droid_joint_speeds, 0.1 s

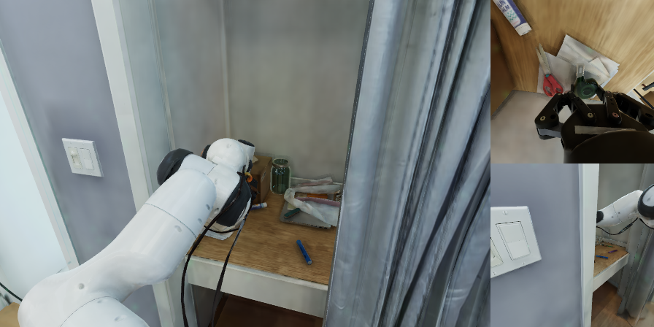R joints 2 63 30 -65 -9 118 -98, 671 322 55, -20 27 -94, -86 -52 3, 55. Camera -82 -344 761, 74 52 -42, 57 -82 -2

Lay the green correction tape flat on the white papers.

[0.01, 0.00, 0.00, 0.00, 0.00, 0.01, 0.04, 0.84]
